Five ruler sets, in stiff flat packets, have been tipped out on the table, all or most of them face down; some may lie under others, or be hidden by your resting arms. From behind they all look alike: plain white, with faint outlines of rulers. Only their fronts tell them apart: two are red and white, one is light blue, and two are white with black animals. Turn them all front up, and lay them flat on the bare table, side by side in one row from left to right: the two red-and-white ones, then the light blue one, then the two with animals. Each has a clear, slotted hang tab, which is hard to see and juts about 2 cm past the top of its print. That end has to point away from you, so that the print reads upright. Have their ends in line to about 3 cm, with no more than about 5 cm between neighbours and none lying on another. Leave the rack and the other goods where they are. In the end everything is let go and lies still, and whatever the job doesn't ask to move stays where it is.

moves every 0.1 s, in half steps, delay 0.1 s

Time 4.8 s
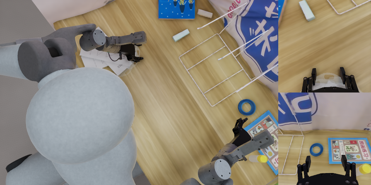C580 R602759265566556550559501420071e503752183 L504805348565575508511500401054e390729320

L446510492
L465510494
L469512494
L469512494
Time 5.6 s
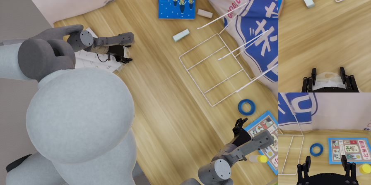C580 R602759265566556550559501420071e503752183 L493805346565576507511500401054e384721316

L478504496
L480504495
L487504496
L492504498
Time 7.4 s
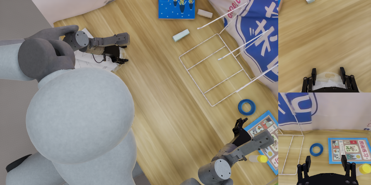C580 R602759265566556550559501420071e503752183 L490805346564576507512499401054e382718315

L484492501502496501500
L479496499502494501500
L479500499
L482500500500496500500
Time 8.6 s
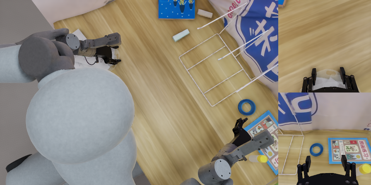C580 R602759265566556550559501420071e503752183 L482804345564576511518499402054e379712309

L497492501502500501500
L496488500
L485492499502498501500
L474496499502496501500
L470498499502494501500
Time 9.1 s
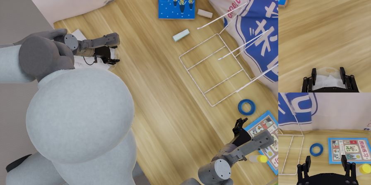C580 R602759265566556550559501420071e503752183 L480803345563576513519500402054e378709307

L467500500
L470502499500496500500
L474502499499494502500e499490471
L485500499e502498472
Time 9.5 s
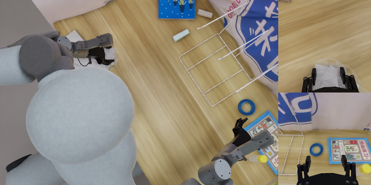C580 R602759265566556550559501420071e503752183 L474802344563576515523500403054e377706303

L494500499
L502472501
L506446501
L506460501
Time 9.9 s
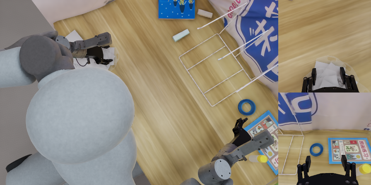C580 R602759265566556550559501420071e503752183 L474797344562577515524500403054e377704300

L500488500e501500485
Le502506486
L503498504
L504498502
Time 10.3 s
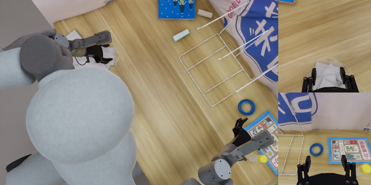C580 R602759265566556550559501420071e503752183 L474796344562577515524500403054e376703298

hold
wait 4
L503504470500518500460
L504510440500536500460
L500516427499542502460
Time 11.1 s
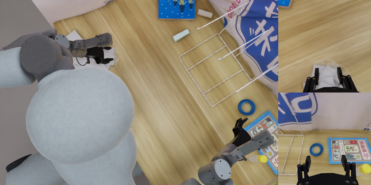C580 R602759265566556550559501420071e503752183 L476796339564576508511501401022e376702301

L498516426497540501478e499496521
L501516425498540499492e501504516
L503514428498540499500
L500524458498524499500
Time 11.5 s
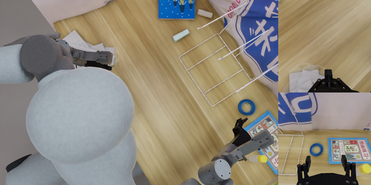C580 R602759265566556550559501420071e503752183 L476799324563576488481501402000e376701306

L499536488500506500500
L492528503e505520485
L488510503e501508480
L481504511
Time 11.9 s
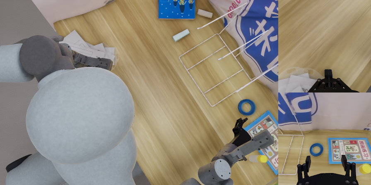C580 R602759265566556550559501420071e503752183 L475804323563576486478501402000e376703308

L476502513
L475502515
L475502515e500496482
L483502507e502504477
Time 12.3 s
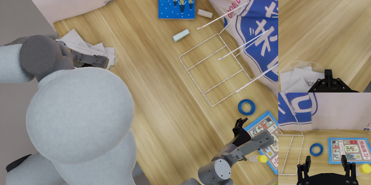C580 R602759265566556550559501420071e503752183 L471804325563576486477501403000e376702306

L493500505
L502464501
L507430499
L503452495e497478470
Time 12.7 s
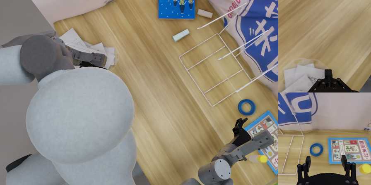C580 R602759265566556550559501420071e503752183 L471797326563576486478501402000e375700302

L497488496e501500474
hold
hold
hold
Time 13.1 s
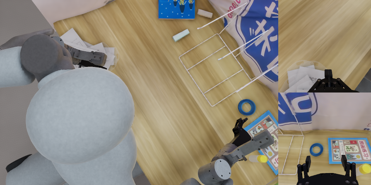C580 R602759265566556550559501420071e503752183 L471794326565575489475507404004e375696296

hold
L488490507533520487533
L479480512567542472533
L464482505574546471525e512476415
L465482503572544470507e524506399
Re500500500 L480490508539520483500e514504453
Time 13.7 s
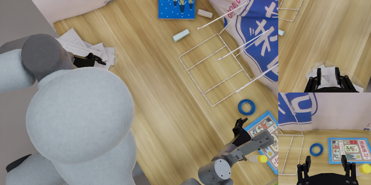C580 R602759265566556550559501420071e503752183 L466790328577564501454557432032e376693289

Re500500500 L494500504508502497500e495490511
L489490504534522485500
Re500500500 L487490498531522486500e505506485
Re500500500 L489500504509502495500e498496504
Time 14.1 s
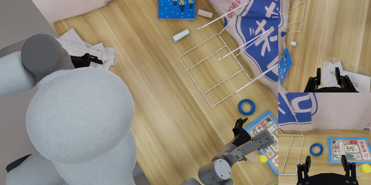C580 R602759265566556550559501420071e503752183 L464789329582557503453571447033e378694284

L488488506536520486500
Re500500500 L487492500533522487500e503510495
L483488507543526481500e505524494
L478478509568544470500
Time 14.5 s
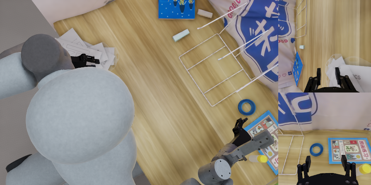C580 R602759265566556550559501420071e503752183 L462787330588548503454585475033e378696284

L483486507544528481500
L493496501514510494500e502512501
Le504508491
hold
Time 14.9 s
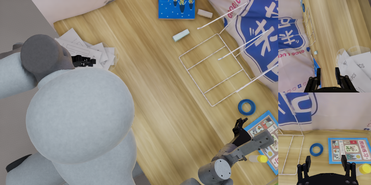C580 R602759265566556550559501420071e503752183 L460785330592540501460592497033e378698285

hold
hold
L494500504497494496500e498498504
L476502513492480489500e495492511
L442510523487464485500e491482518
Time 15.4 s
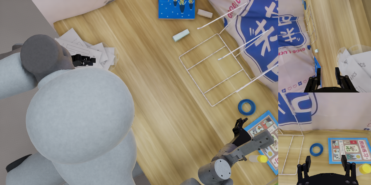C580 R602759265566556550559501420071e503752183 L457784334594534511467594490033e378697286

L398524531487450489500e488474525
L357534533492442498500e488468530
L329536524498444508500e489468532
L323530512505454518500e491472529
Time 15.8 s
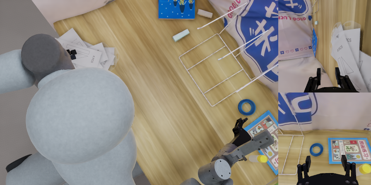C580 R602759265566556550559501420071e503752183 L432789342584531544477595478033e376693290

L346520501506466520500e493478523
L400510496504482515500e497486516
L461504494501494507500e498494508
L492500498
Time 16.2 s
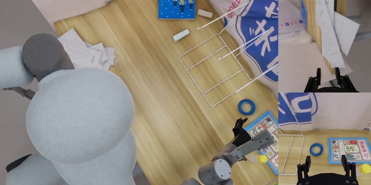C580 R602759265566556550559501420071e503752183 L410791342573537558471593477033e375690294

hold
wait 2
L499524497
L495550496
L503556499
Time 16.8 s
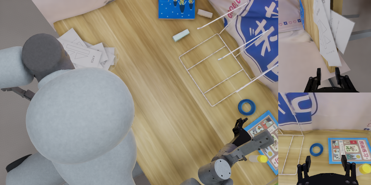C580 R602759265566556550559501420071e503752183 L409796342572538558470593477033e375693294

L508552502e513556482
L518536509e512542479
L521522521
L528510525
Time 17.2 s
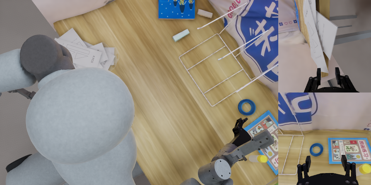C580 R602759265566556550559501420071e503752183 L411803343572538558470593476033e377702292

L534506527502502496500
L522500519e504512491
L509500509e504508487
hold
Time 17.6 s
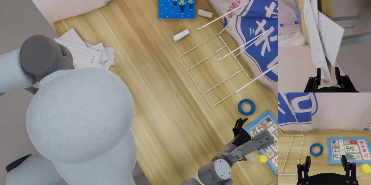C580 R602759265566556550559501420071e503752183 L415804346573536558472593477033e378704292

hold
hold
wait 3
L504468502505498494467
L507436503510498489467
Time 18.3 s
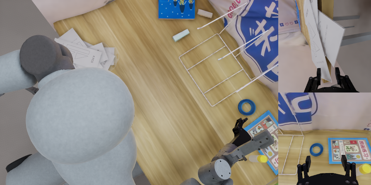C580 R602759265566556550559501420071e503752183 L417800347574532559475595480013e378702290

L519430507505498485480
L532438511502496481500e504478469
L567448517492494474500e509494462
L592460522483490470500
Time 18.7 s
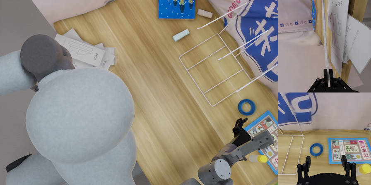C580 R602759265566556550559501420071e503752183 L425790349576524560488597477004e378699287

L609466519467486462497
L613476510450484456497
L614480497436484449497
L610484489427480445497
